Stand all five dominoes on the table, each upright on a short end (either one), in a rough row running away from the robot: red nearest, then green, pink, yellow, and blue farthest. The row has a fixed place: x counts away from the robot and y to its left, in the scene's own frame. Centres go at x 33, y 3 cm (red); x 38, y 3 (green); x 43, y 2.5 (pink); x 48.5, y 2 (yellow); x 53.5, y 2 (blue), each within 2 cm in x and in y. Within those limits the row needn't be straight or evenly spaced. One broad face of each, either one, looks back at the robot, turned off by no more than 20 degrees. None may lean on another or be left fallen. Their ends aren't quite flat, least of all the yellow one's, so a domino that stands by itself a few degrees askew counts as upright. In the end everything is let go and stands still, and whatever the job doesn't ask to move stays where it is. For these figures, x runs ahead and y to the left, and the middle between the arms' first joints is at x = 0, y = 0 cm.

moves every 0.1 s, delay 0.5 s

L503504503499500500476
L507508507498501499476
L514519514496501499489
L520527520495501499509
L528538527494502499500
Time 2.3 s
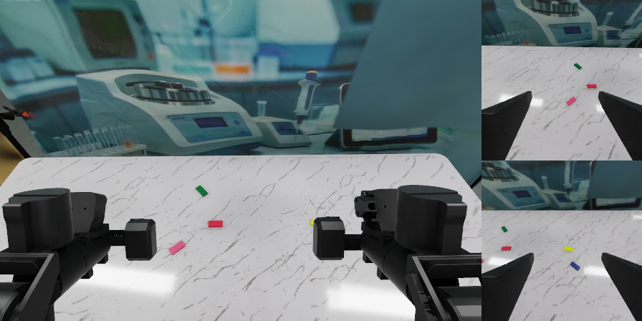C546 R550607315498563578600501501087 L440608315499564577600501501086

L532542532494502499500
L535546534494502499500
L534546534494501499500
L534547534494500499500
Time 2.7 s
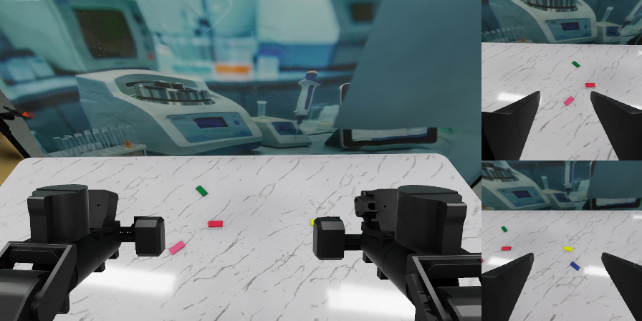C546 R550607315498563578600501501087 L446617322501568573600500499062

L534546534495500500500
L533547533495499501500
L532547532495498501500
L526541526496497501500
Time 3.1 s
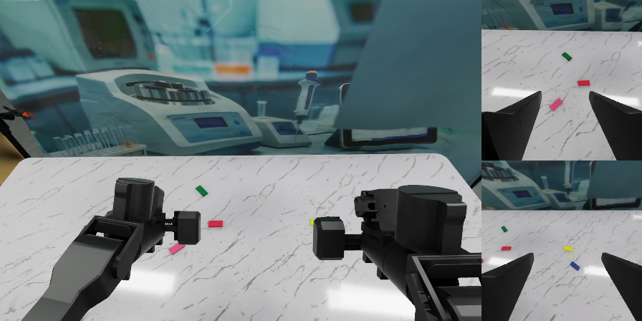C546 R550607315498563578600501501087 L458634333503574567600498497061

L520537521496497501500
L512526513497497501500
L506518508498497500500
L502508503
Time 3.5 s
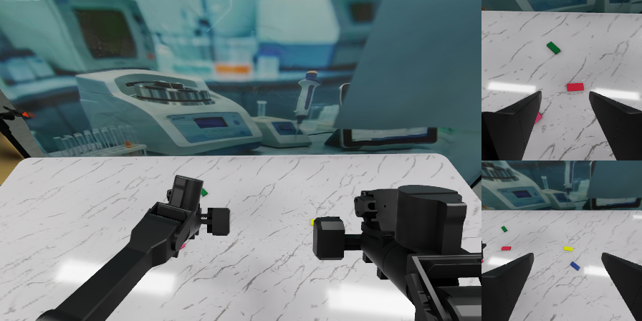C546 R550607315498563578600501501087 L473656347501580561600499499061

L500502501
hold
hold
hold
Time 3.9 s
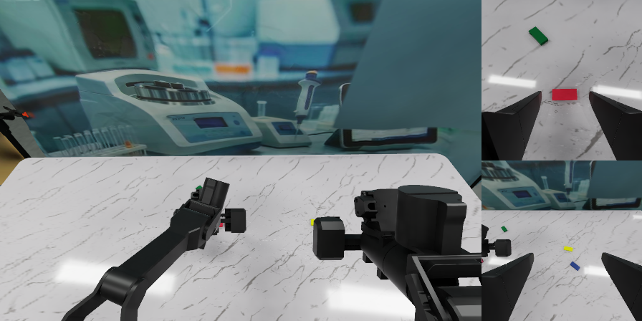C546 R550607315498563578600501501087 L477666351498582557600501502061

hold
L500506502
L500513503
L500516503
L500515503
L500512502
L499508502
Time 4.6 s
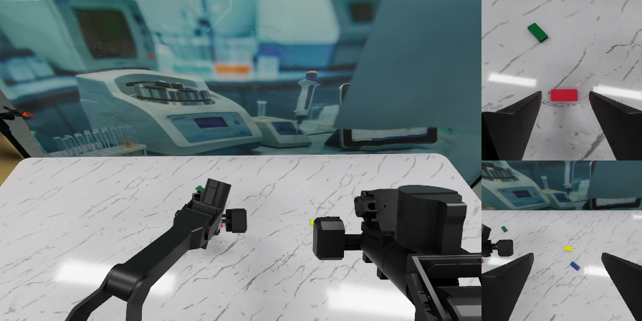C546 R550607315498563578600501501087 L478667352498582557600500503061

L500505500500500500476
L500503500500500501476
L500501500500500500488
hold
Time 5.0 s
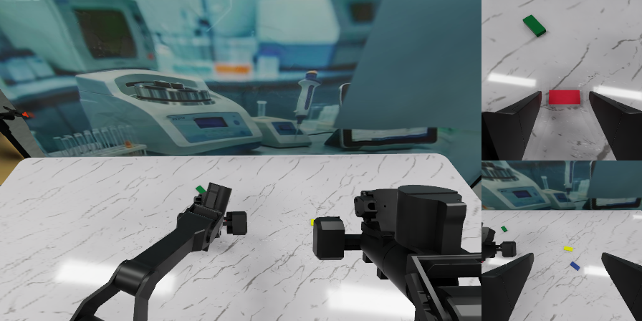C546 R550607315498563578600501501087 L477673353498582557600500503061

hold
hold
L499494497500500500494
L497489493500501500494
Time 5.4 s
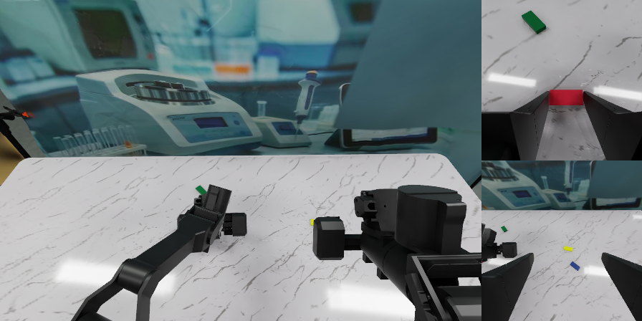C546 R550607315498563578600501501087 L477674353498582558600501503040

L492484478499508501494
L488483464498515501504
L482490449498522501500
L479495440498526501500
L480506444499526500500
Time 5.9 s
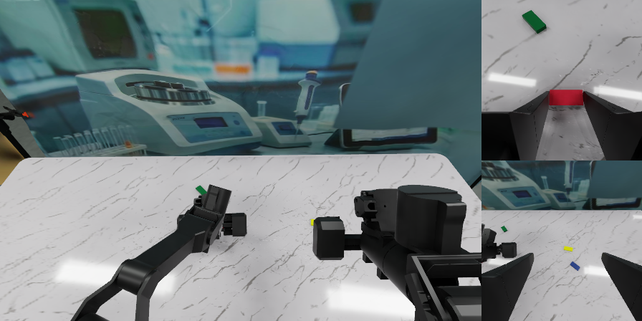C546 R550607315498563578600501501087 L477672352498582557600501503040

L483512453501523500500
L490514472503517499500
L496513487503513499500
L500510496502507499500
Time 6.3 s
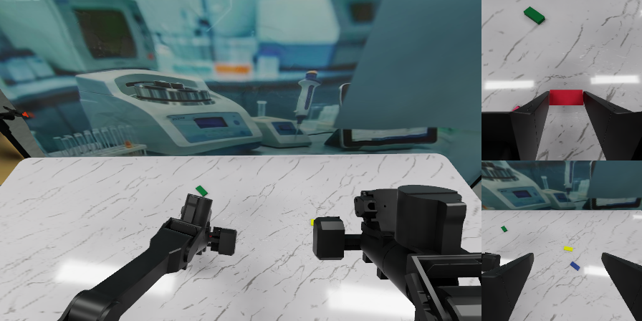C546 R550607315498563578600501501087 L469667330515584552596501471040

L500508500
L500505500500500501523
L500502501500500501523
L500500501500500500515
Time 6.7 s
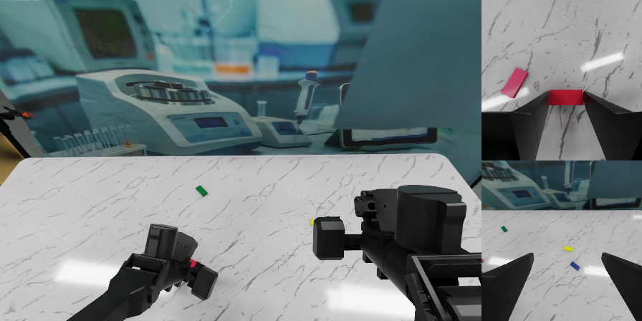C546 R550607315498563578600501501087 L466671320527582550588501452040

hold
hold
hold
hold
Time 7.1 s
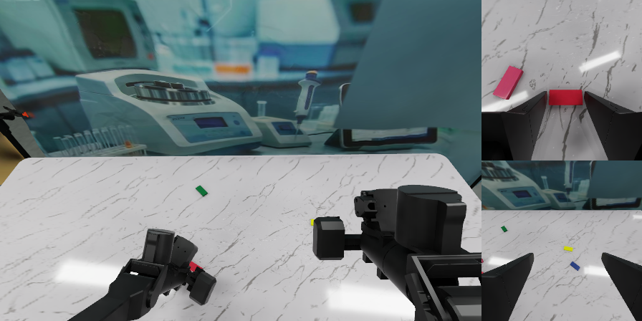C546 R550607315498563578600501501087 L466674320528582550587501450065

hold
L499495501
L499489503
L498483514
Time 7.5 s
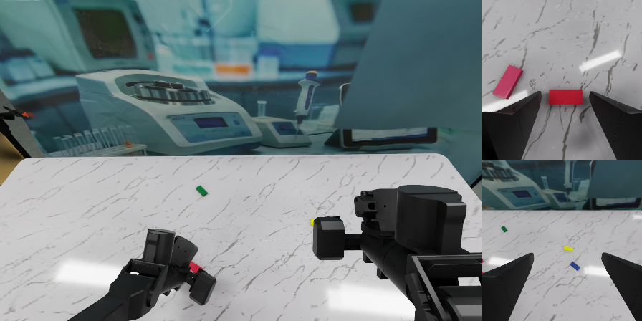C546 R550607315498563578600501501087 L466674320528582550587501450061

L498480525501499499500
L498479540503500498500
L498481550503501498500
L497484557503502498500
L497487559504502497500
L498491560504503497500
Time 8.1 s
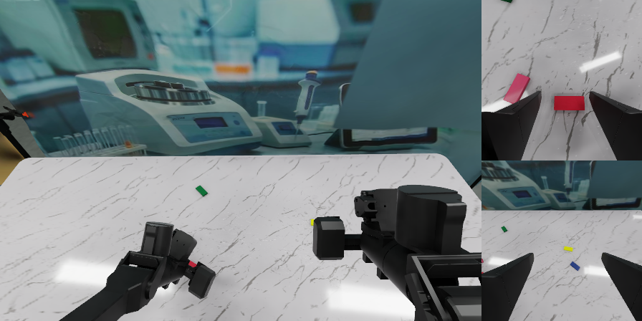C546 R550607315498563578600501501087 L465668326528582551587501451061

L499493561504504498500
L498496560504504498500
L498499558504504498500
L499503549504504498500
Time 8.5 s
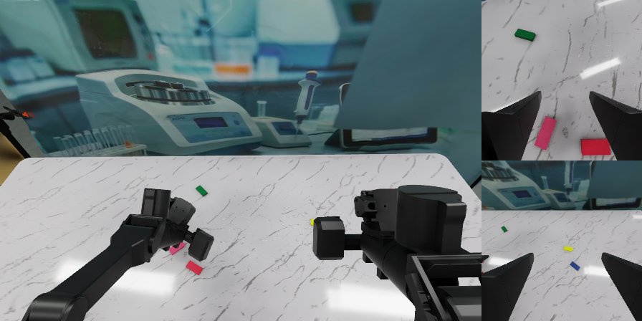C546 R550607315498563578600501501087 L464662350532578554586500449061

L499507540504504498500
L501509524502503499500
L500510512501502499500
L500506504
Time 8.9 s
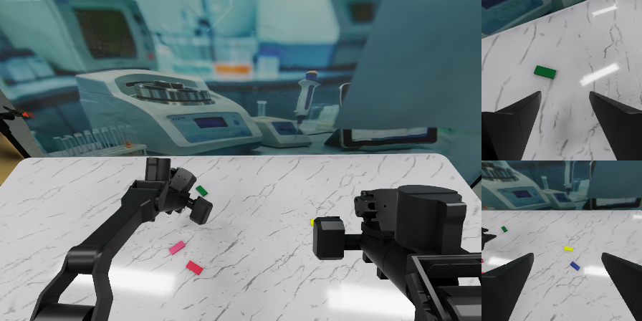C546 R550607315498563578600501501087 L463661374537574556583500445061

L500503501
hold
hold
hold
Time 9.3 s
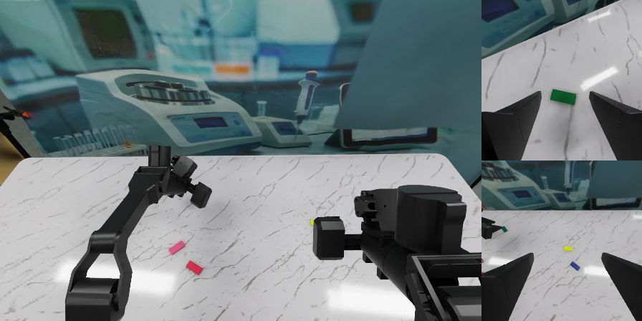C546 R550607315498563578600501501087 L463665383540572557582500442061

hold
L502507502
L501514504
L502516504
L502517504
L502512503
L501508502
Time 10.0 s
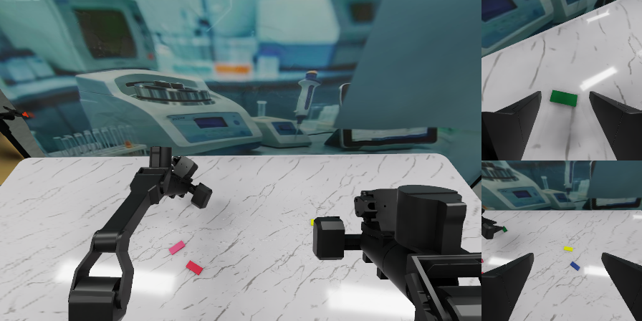C546 R550607315498563578600501501087 L463666383541571557581500441061

L500504501501500500475
L500502500501500500475
L500503499500499500488
hold
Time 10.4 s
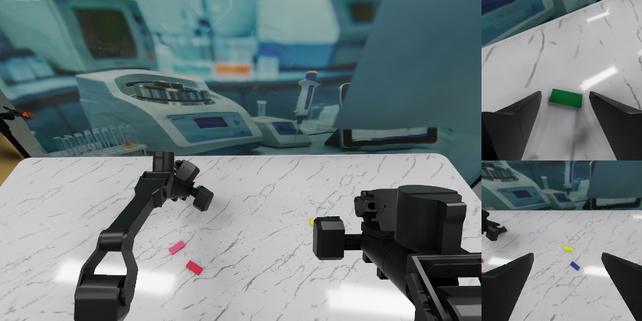C546 R550607315498563578600501501087 L464673384541571557581500441061

hold
hold
L500502499499500500506
hold
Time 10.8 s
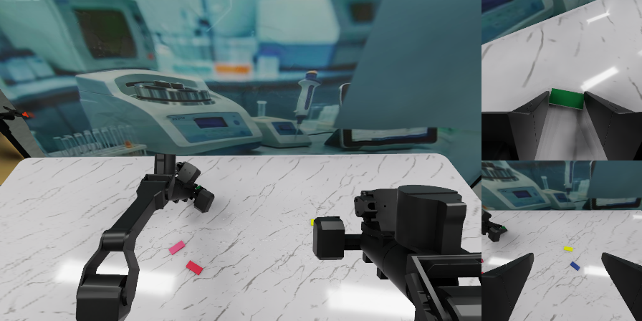C546 R550607315498563578600501501087 L464673385541570558581501441041

hold
hold
hold
L501494496500500500504
L501487493
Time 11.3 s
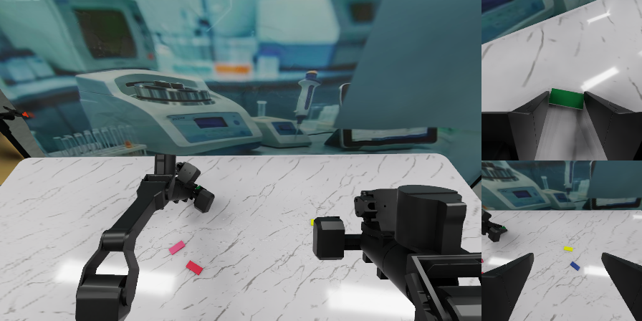C546 R550607315498563578600501501087 L464673385541571558581501442042

L505482479497492501500
L508479467495485502500
L512485451493477502500
L512488442494472501500
L513496437497470501500
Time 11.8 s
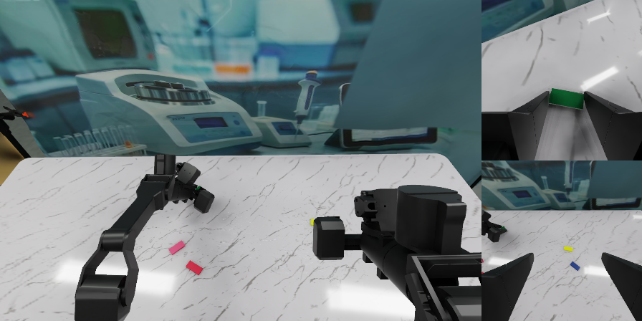C546 R550607315498563578600501501087 L464671382540571557582500443042

L514502437500470501500
L512512449504472499500
L509520461506474499500
L502519480506480499500
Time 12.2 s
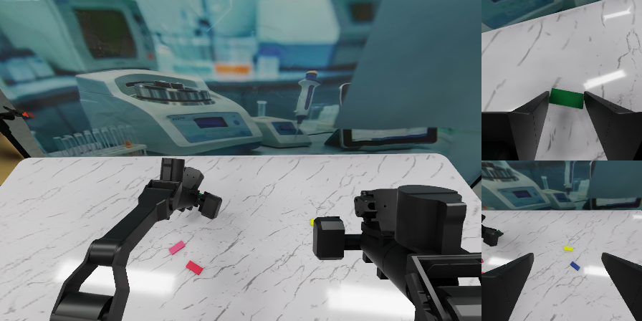C546 R550607315498563578600501501087 L469664362518577561596500472042

L501514491505486499500
L500509499504493499500
L500509500
L500506500500500500524
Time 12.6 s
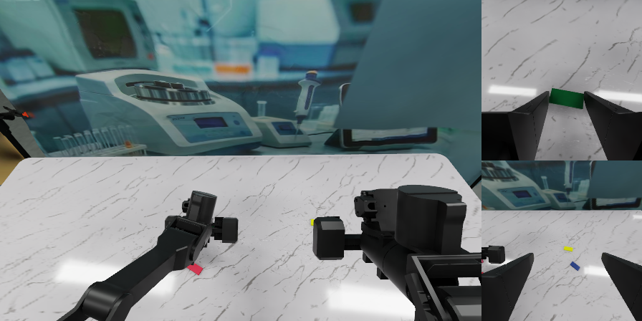C546 R550607315498563578600501501087 L473668344496574567600501505042

L500502500500500500524
L501500500500500500515
hold
hold
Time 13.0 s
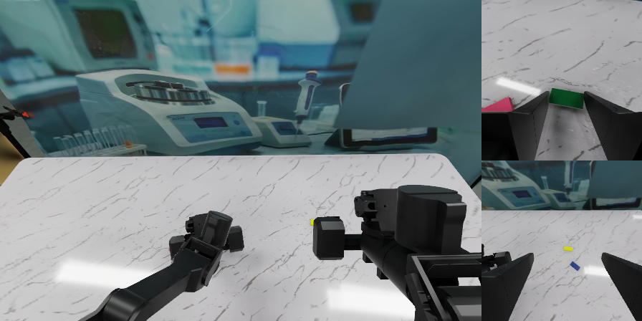C546 R550607315498563578600501501087 L473673342487570570598500518045

hold
hold
hold
R501504501498503504460 L499495497
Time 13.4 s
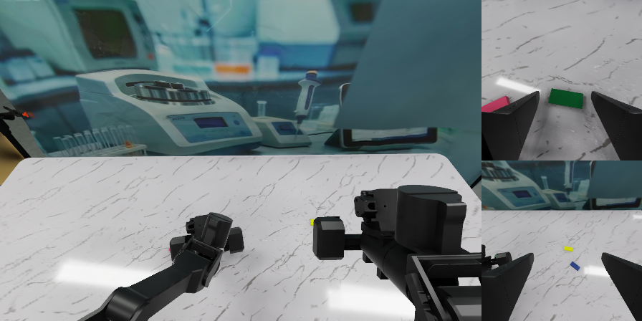C546 R550607315498563578600501501087 L473673342487571570598500518063

R502507502496506508460 L500489494
R504515505493513518464 L493480485499503500500
R506522507490519525486 L487473479499505500500
R508532510487525531507 L474470470500506500500
R510538512485528533500 L466470465500507500500
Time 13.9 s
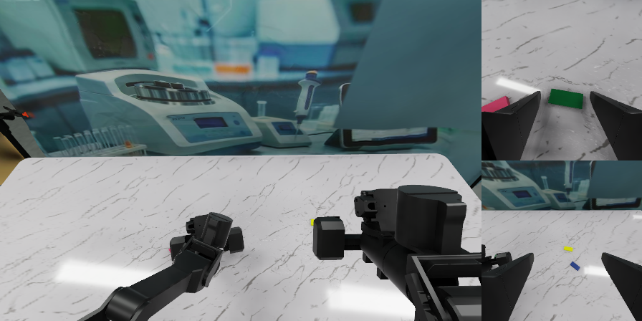C546 R550608315498564577600504499061 L473672342487570570598500518063

R511544514484531534500 L456473462500505500500
R512546515484533534500 L453474462501503500500
R511547515483535532500 L451479462
R511548514482536532500 L450481463502500501500
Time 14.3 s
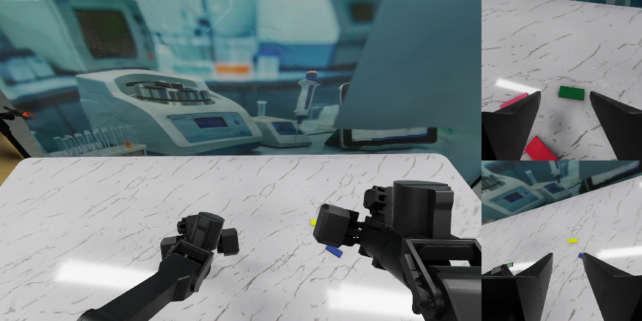C546 R553616317496572569592530474038 L468662334491571570599500513063

R511547514481537530500 L457485470503499501500
R511547514481537529500 L464489475503500502500
R509545513481538527500 L477493483
R509544511480538527500 L485496489501500501500
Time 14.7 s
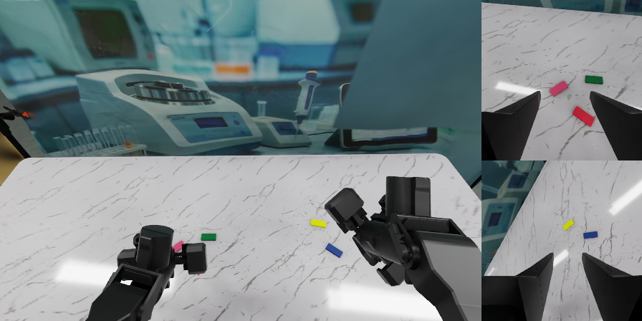C546 R557634323489583555548553430036 L449650320494570572600499509063

R507535509481535523500 L494499496
R504528505481532521500 L497501498
R502519503486523514500 L500501499
R501512502491515509500
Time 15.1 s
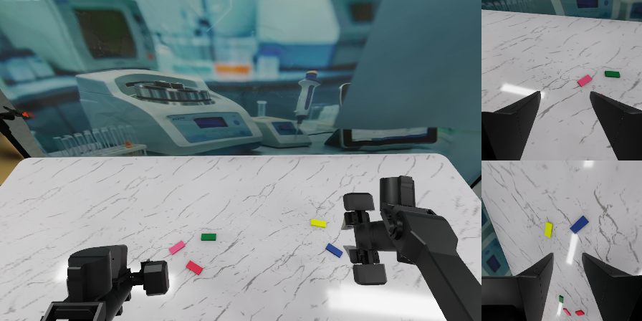C546 R562654327480590540485537408036 L434645309493567574600501509063

R501505501497506504500
hold
hold
hold
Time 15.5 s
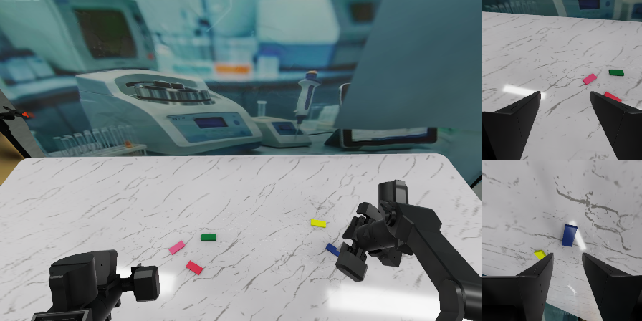C546 R563666329470591528439504421036 L432645308492566574600501510063

hold
hold
R498508500
R497514502
